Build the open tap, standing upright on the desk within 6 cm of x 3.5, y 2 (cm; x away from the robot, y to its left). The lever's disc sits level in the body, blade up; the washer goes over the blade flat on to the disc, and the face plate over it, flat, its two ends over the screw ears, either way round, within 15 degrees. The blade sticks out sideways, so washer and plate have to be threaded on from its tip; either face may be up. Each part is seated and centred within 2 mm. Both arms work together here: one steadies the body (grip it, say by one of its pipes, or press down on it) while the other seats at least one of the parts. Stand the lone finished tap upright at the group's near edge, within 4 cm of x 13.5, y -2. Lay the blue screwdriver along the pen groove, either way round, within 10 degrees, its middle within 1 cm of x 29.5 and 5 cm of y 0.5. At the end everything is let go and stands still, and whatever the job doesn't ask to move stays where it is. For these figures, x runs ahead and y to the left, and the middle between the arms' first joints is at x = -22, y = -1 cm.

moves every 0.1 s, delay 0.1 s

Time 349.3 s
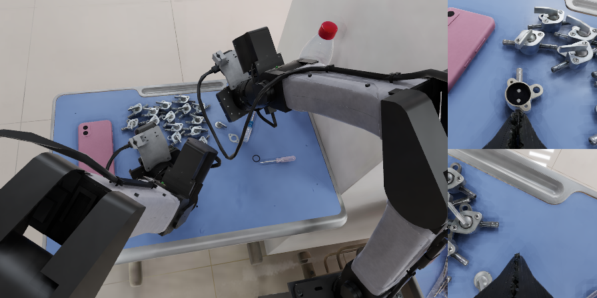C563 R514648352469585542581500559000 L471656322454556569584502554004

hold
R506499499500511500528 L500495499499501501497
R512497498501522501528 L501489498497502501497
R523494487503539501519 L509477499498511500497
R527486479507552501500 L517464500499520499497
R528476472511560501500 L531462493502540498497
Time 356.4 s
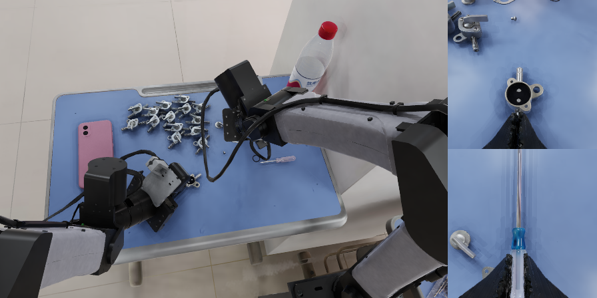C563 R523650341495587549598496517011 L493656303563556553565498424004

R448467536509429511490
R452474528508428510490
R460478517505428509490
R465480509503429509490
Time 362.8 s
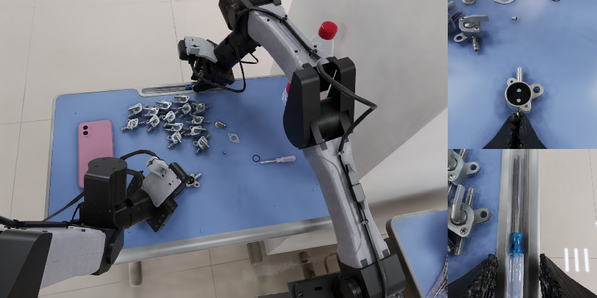C563 R495655369441579487482503598034 L493656303563557553565499424004

R512449506507515508500
R518443501509526512500
R529434483513541519486
R534431478516553524485
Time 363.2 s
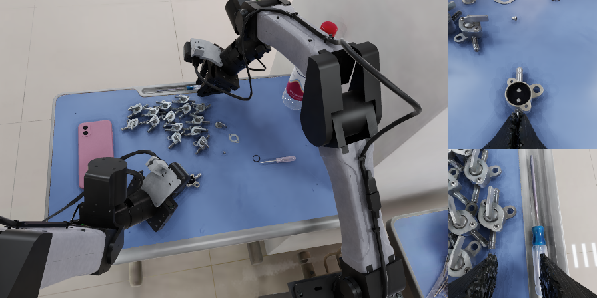C563 R500650361439579491496508600031 L493656303563557553565499424004

R534450472518554524492
R533463471519554523500
R526481478517542517500
R515490490517530513500
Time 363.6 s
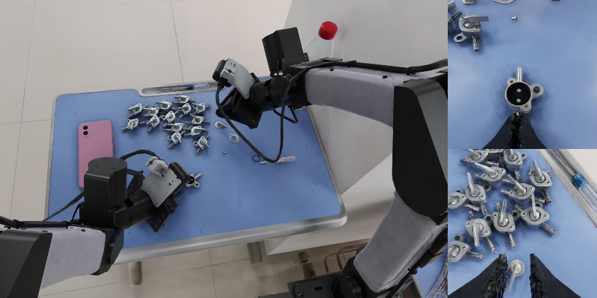C563 R512646341434573520538509592020 L493656303563557553565499424004

R499489514517517510500
R494492522515509507500
R495489522514506505500
R498494515510504503500
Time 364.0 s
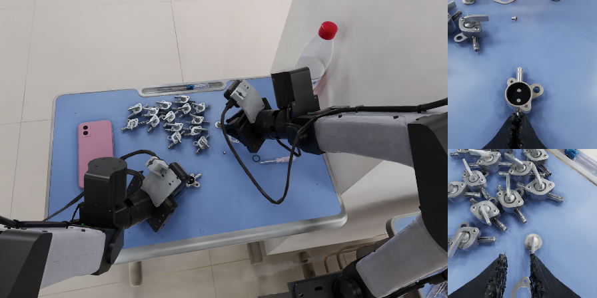C563 R514649338435568534553508585020 L493656303563557553565499424004

R500493510509503502500
R501491509509502502500
R501491509508502501500
R501491508508502501500
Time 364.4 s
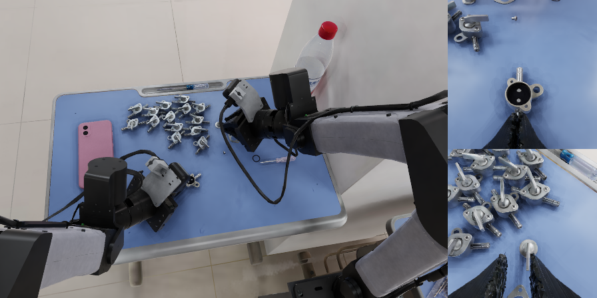C563 R513650339435567536554507584020 L493656303563557553565499424004

R501491508508502501500
R501491508508502501500
R501491508507502501500
R500490507507501502500
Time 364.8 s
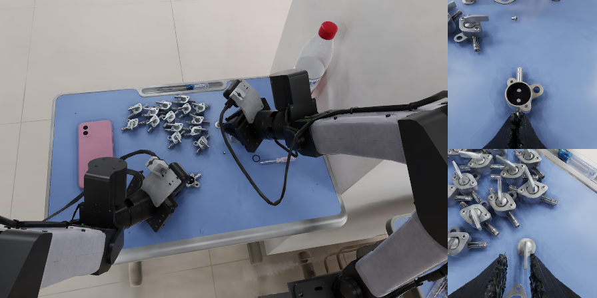C563 R514650339436567538554505584020 L493656303563557553565499424004

R499489506506501502500
R499491504504500502500
R499492503
R499492502
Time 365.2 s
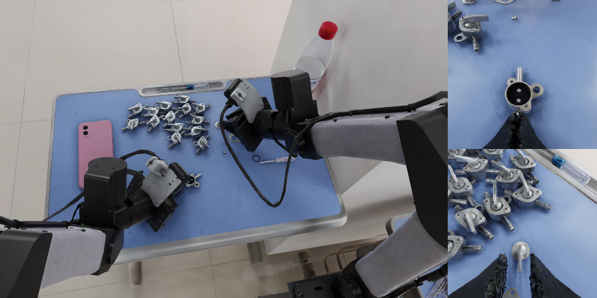C563 R514649340436565541555502583020 L493656303563557553565499424004

R499494501
R500496501
hold
hold
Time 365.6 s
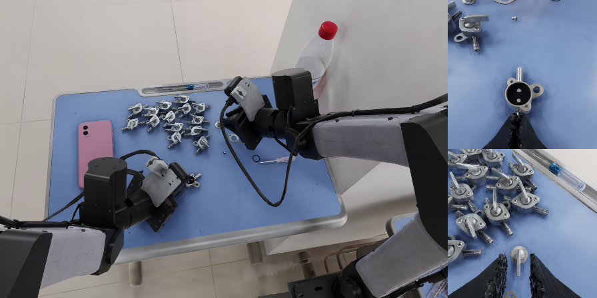C563 R513648341435564542555501583020 L493656303563557553565499424004

hold
R500501500
R499502500
R498506501
R498510501
R498513502500501500500
R498518501
R499521500
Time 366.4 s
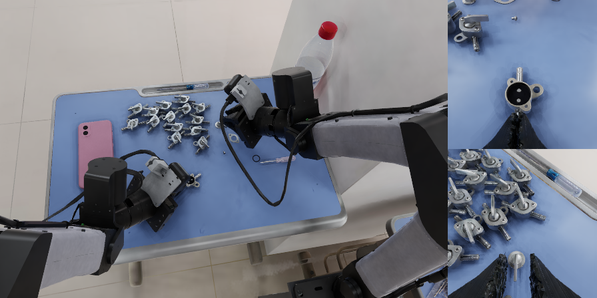C563 R513647342434562543555500583020 L493656303563557553565499424004

R500522498497501498500
R500519496497501498500
R500517496497500498500
R501517495496500498500
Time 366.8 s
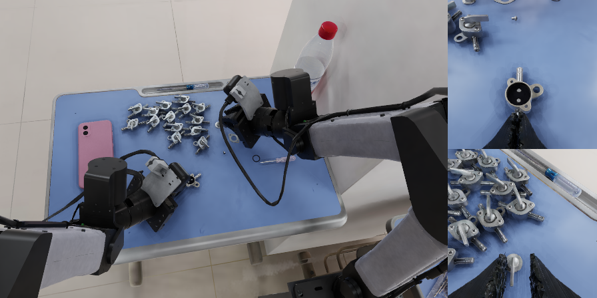C563 R513648343434561544556500583020 L493656303563557553565499424004

R501517496496500498500
R501517496496500498500
R501517496496500498500
R501514496497500498500
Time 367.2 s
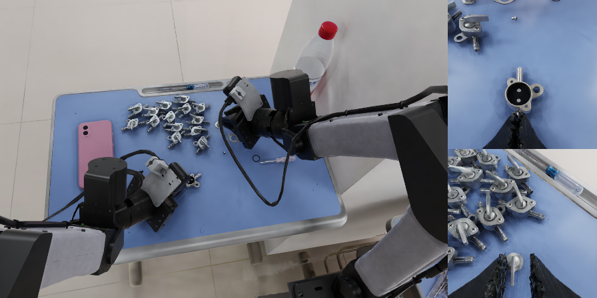C563 R513650342434562543556501583020 L493656303563557553565499424004

R500507497
R500503498
hold
hold
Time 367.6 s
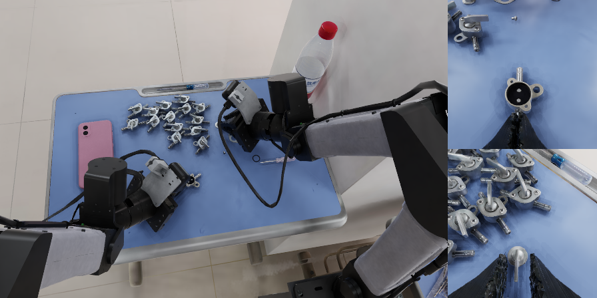C563 R513652341435563542555502583020 L493656303563557553565499424004

hold
R500501500500501500480
R500501500500500500480
R500500500500500500494
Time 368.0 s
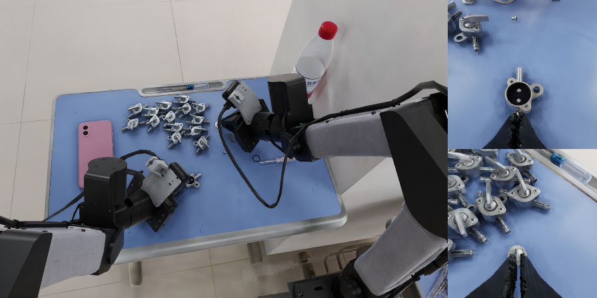C563 R513652342435563542556501583004 L493656303563557553565499424004

R501502499
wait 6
R502497496497500499499
R503493494496500498499
R502479489496499498499
R501464484496498498499
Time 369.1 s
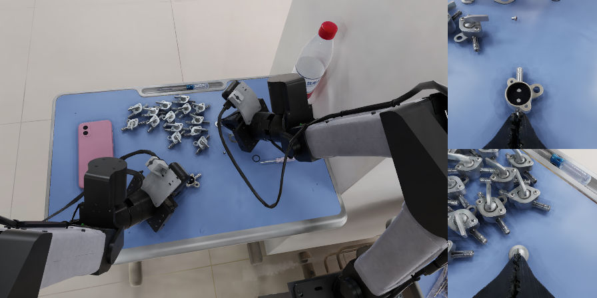C563 R513652341435564542556502583001 L493656303563557553565499424004

R495459468499494499499
R489457455503490501499
R486467437504487502499
R489482423502486501499
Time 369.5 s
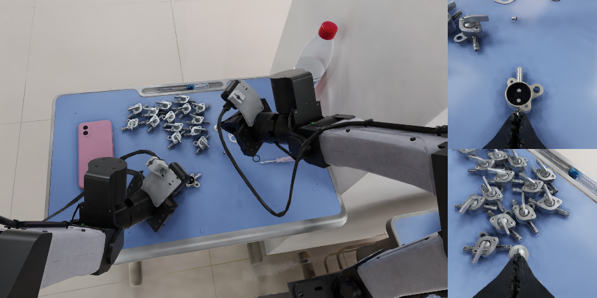C563 R511642331433564537551503586001 L493656303563557553565499424004

R487491429502487501499
R484492442503489502499
R483500469504493503499
R483507488504497503499
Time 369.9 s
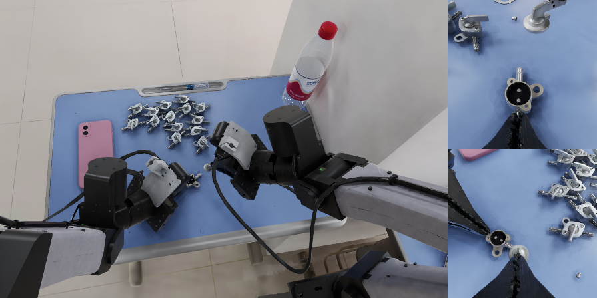C563 R506641307428564526536502593001 L493656303563557553565499424004

R485509502504500503499
R486508507504501503499
R489501508504501503499
R492496507504501503499
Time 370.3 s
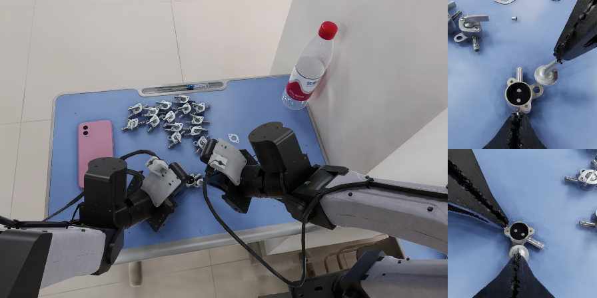C563 R504648304429567523533503594001 L493656303563557553565499424004

R493492506504501504499
R494491505504501504499
R495492505503501503499
R496492504503500503499
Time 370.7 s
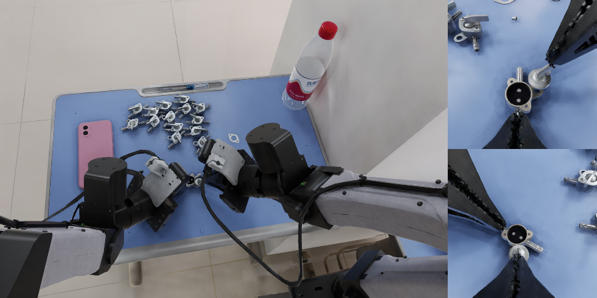C563 R503649305429566524534503594001 L493656303563557553565499424004

R495492504503500503499
R495492504503500503499
R496493504502500503499
R497494503
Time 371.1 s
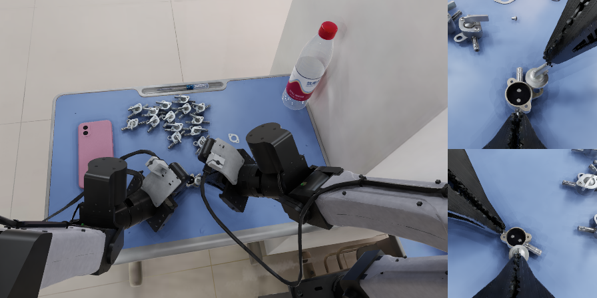C563 R502648305428565525534502594001 L493656303563557553565499424004

R498496502
R498497501
R499497501
R499498500
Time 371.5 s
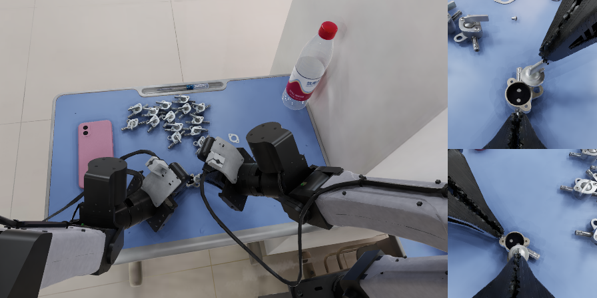C563 R502647306427564525534502594001 L493656303563557553565499424004

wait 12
R499499500
R498500500
R496501500
R494502500
R492504500
R492506501
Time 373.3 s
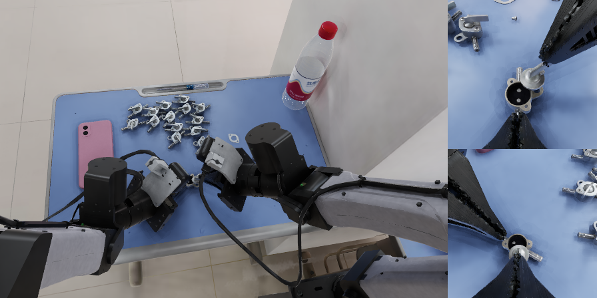C563 R501647305426563525533502594001 L493656303563557553565499424004

R493508502
R494507504
R495507506502502499499
R496507507502502499499
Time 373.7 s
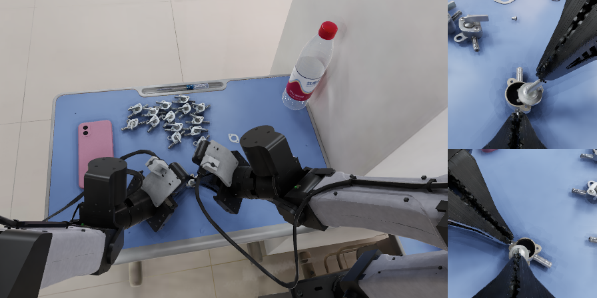C563 R499649304426563523532503595001 L493656303563557553565499424004

R498506507502502498499
R499507506502502498499
R500507505501503497499
R501507504501502497499
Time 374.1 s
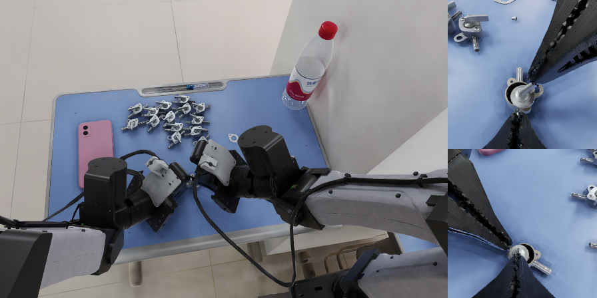C563 R498649305425562523532503595001 L493656303563557553565499424004

R501507504501502497499
R502507504501502497499
R502507503501502497499
R503506501500502498499
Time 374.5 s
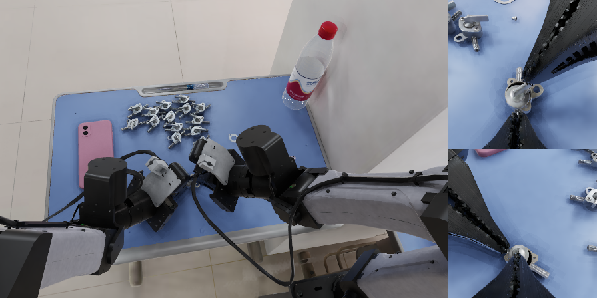C563 R497649305425562525533502595001 L493656303563557553565499424004

R503506500
R504506499
R504506499
R504506498
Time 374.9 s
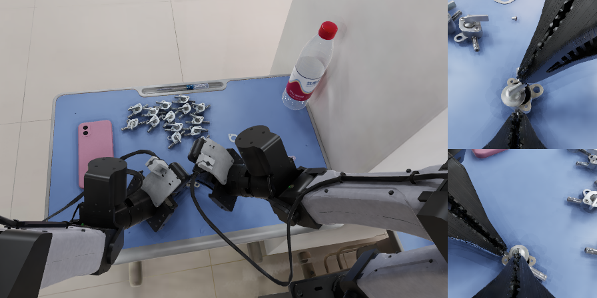C563 R497649306425562526533501594001 L493656303563557553565499424004

R504506498
R504505498
R504505498
R505505498
R506505497
R507505497
R508505496
R508505496
R508505495
R507505495498500497499
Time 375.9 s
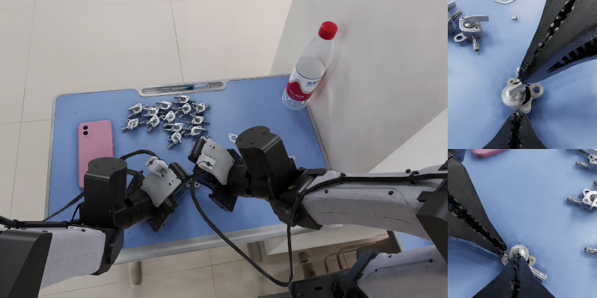C563 R497649306425561526533501594001 L493656303563557553565499424004

R507505495498500497499
R507505495498500497499
R507505495498500497499
R507505495498500498499
R505504496
R504504496
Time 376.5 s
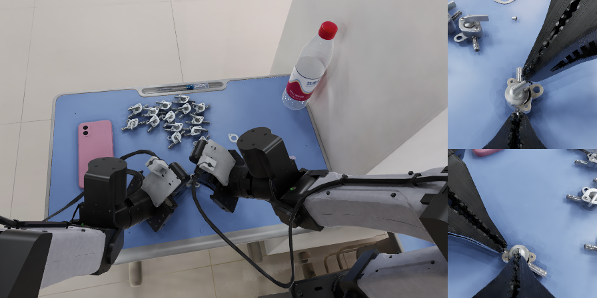C563 R498649305426562526534500594001 L493656303563557553565499424004

R501501498
R501501498
R501501498
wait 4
R500501499500499499521
R500501499500499499521
R500500499500499500515
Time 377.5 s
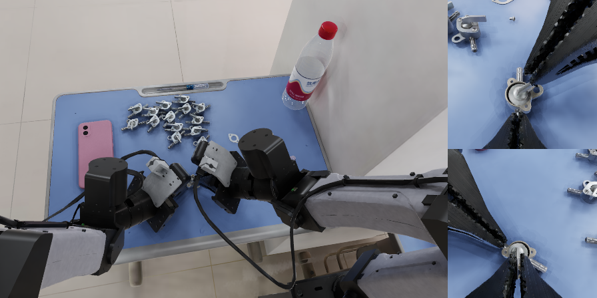C563 R500651304428565525534502594013 L493656302563556553565499424004

R492490506504499504500
R487483511506499506500
R487483511506499506500
R487483511506499506500 L500500500500500500517
R488484510506500506500 L500500500500500500517
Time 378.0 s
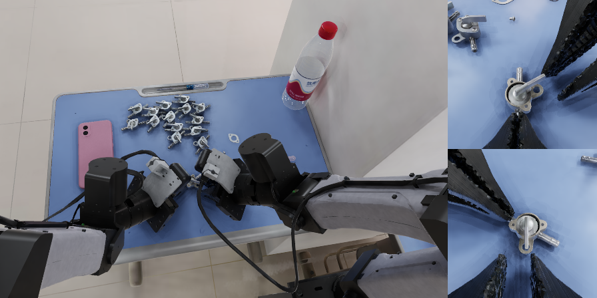C563 R502654302430568522534504594021 L493656302563556553565499424006

R490486508505500505500 L500500500500500500513
R494491505503500504500
R496495502
R498498500
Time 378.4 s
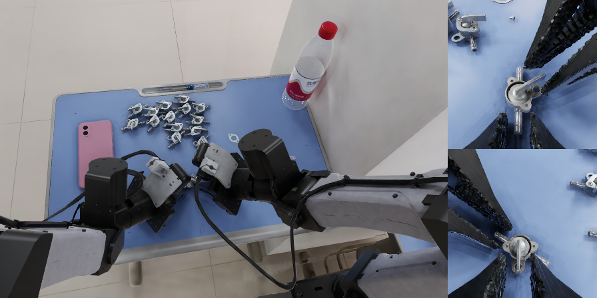C563 R500651305427564525534501594021 L493656302563557553565499424020

hold
hold
hold
hold
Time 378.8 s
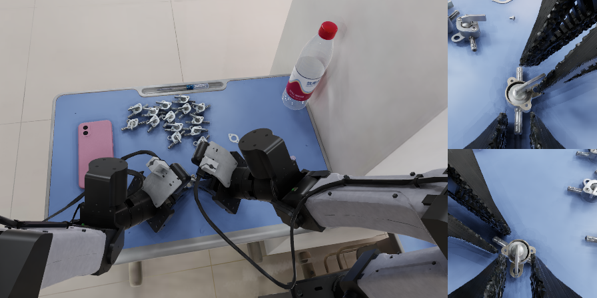C563 R499650305427563526534501594021 L493656302563557553565499424020

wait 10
R504501496498499498500 L499500496499501500500
R508501493497499496500 L497501492498501500500
R516495488495498495500 L493498484496502500500
R523486485495498494500 L488496477495503500500
R532482489494499489500 L482491469495504499500
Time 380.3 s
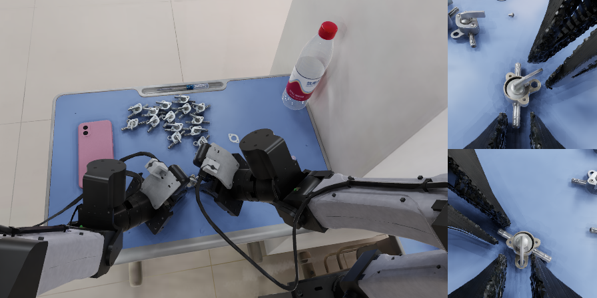C563 R501649303428565524534503594021 L492656301563558552565498424020

R540485491493500483500 L481487463496506498500
R545495500489501473508 L478483461497506497500
R550504505486503465508 L477481461498506497500
R554511510483504459505 L481484471499505497500
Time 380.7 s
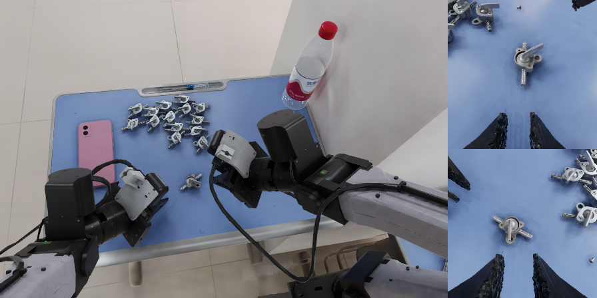C563 R509641306436573524537503593026 L482650294561558554567500426020

R559518510481505456500 L487485482501504497500
R561520510479505455500 L497487492501505497500
R561518510479505455500 L501486498503504497500
R553517512481504460500 L503486501504504497500
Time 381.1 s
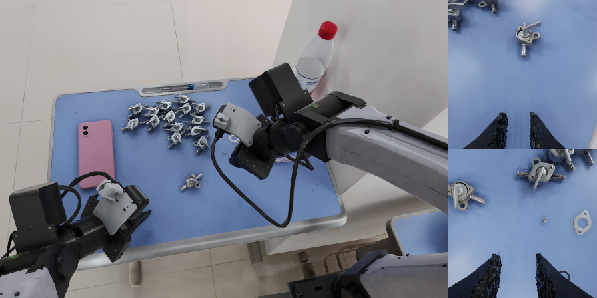C563 R520642316466593516545502589029 L477649288560559553567498426020

R547517512482504465500 L502486503504503497500
R537523506486503474500 L501486504504503498500
R528527501489501481500 L501487504504502498500
R521526492492499487500 L501488504504502498500
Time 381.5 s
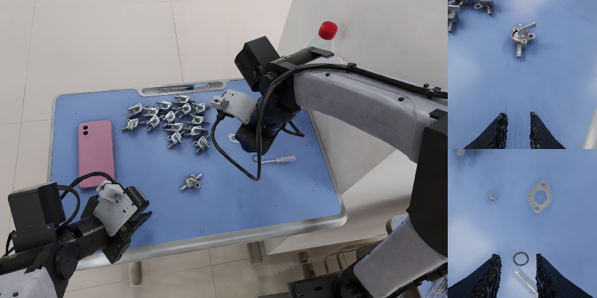C563 R527647325491599506550500586029 L477648288562559553566498425020

R516522491494499490500 L501492502502501498500
R514515491495498492500 L501496501
R514513490495498493500
R514511489495498493500
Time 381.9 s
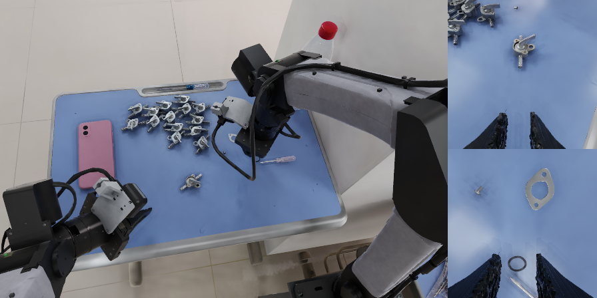C563 R528652325495600502551500586029 L477646289563556553565498424020

R514510488495498493500
R514509488495498493500
R515509488495498493500
R515510488495498493500
R513508489495499494500
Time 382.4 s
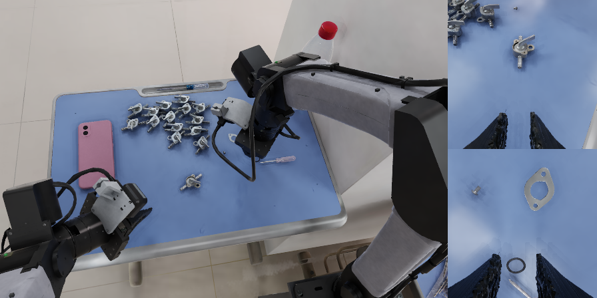C563 R529653324496600502550500586029 L477646289564556553565498424020

R510505492496499495500
R507501494497500497500
R505500495498500498500
R503500496
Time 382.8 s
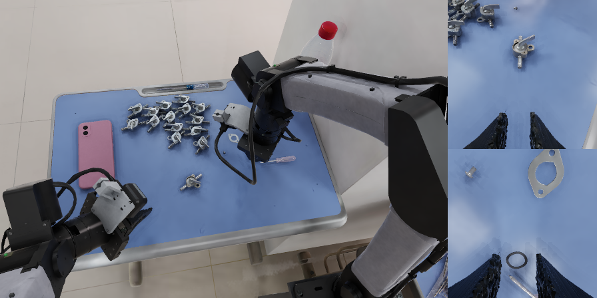C563 R531655323500600500549500587029 L477646289564556553565498424020

R501500497
hold
hold
hold
